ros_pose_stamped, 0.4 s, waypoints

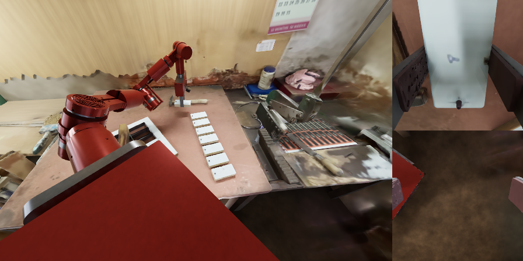R 369 -404 144, 22 4 -97, 61 -79 10, 94. L 509 585 85, -1 1 -100, -74 -68 0, 48. Base. Head 46 47. Camera 95 42 559, 48 48 -74, 72 -70 1
right_pose: {position: {x: 0.3688, y: -0.4037, z: 0.1438}, orientation: {x: 0.938, y: 0.327, z: 0.112, w: 0.016}}
right_gripper: {position: 0.0939}
left_pose: {position: {x: 0.5093, y: 0.5849, z: 0.0849}, orientation: {x: -0.915, y: 0.403, z: 0.004, w: 0.001}}
left_gripper: {position: 0.0483}
base: {forward: 0.0000, left: 0.0000, turn_left: 0.000}
head: {pan: 0.799, tilt: 0.820}

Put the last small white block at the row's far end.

right_pose: {position: {x: 0.3686, y: -0.4036, z: 0.1437}, orientation: {x: 0.938, y: 0.327, z: 0.112, w: 0.015}}
left_pose: {position: {x: 0.5834, y: 0.5407, z: 0.0512}, orientation: {x: -0.968, y: 0.251, z: -0.006, w: -0.001}}
left_gripper: {position: 0.0061}
base: {forward: 0.0000, left: 0.0000, turn_left: -0.004}
